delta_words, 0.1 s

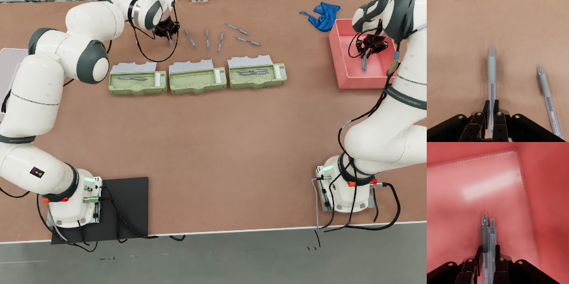R 717 1087 848, 12 99 -3, 97 -12 -20, 21. L -214 1076 950, 7 98 16, 98 -10 19, 10. Camera 1105, 0 94 35, 100 0 0

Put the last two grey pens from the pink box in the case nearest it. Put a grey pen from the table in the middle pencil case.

R right 1 up 22 near 1 ccw 1 close 20 L right 6 up 39 near 21 tipaway 1 cw 14 tipleft 3 close 10
